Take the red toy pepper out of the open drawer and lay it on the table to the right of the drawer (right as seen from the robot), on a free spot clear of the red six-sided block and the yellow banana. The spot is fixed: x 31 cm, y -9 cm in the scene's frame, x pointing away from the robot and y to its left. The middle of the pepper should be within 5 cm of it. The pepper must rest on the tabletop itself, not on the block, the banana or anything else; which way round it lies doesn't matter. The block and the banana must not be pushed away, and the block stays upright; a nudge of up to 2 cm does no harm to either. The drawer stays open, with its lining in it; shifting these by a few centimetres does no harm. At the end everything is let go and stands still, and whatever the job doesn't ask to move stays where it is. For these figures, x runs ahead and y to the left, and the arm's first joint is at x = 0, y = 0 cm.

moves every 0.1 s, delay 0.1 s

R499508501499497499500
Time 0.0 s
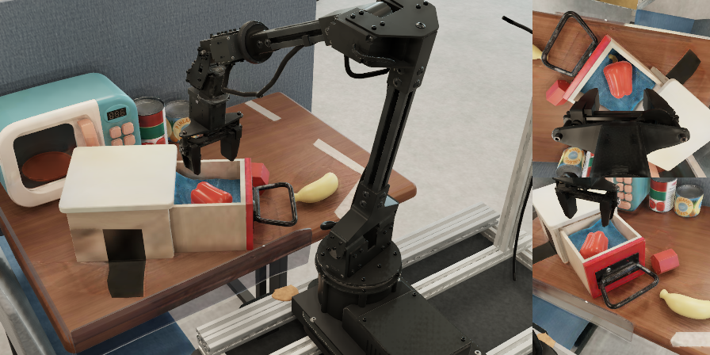C536 R481628437492600498426493433053

R496512503500495499500
R497514503499494498500
R497508503500496499500
R497506502500498500500
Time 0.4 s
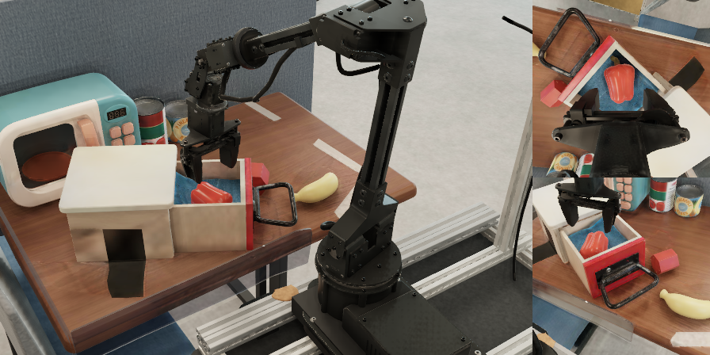C536 R481632437496600496431494428053

R496506503500498500500
R497507503500497500500
R496507503501497500500
R497507503501498500500
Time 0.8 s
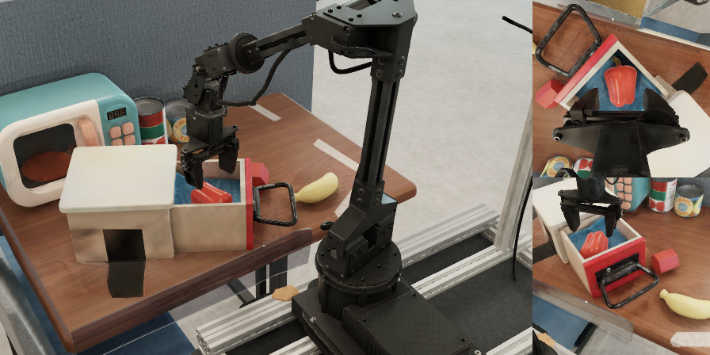C536 R480635437497600495434494425053

R497507502500497500500
R497504502
R497501503
R497500502
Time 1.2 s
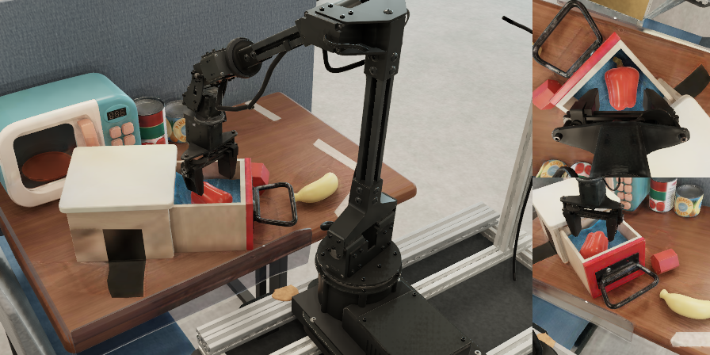C536 R480637438498600494436494424053

R497500502
R497499502
R497499502
R498499501
R498499501
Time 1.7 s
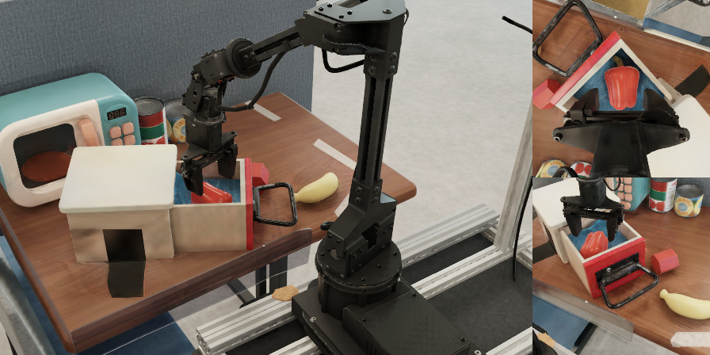C536 R480637438498600494436494424053

hold
hold
R499503501
R499506500
R499506500
